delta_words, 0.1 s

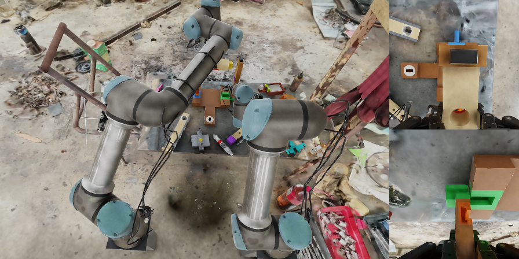R 244 911 867, 4 67 74, -100 -1 5, 23. L 118 744 876, 16 99 -1, 5 0 100, 45. Camera 1015, 2 84 54, 100 -2 0

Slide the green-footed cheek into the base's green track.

R left 3 up 1 tipaway 0 close 23 L right 0 tipaway 0 close 40
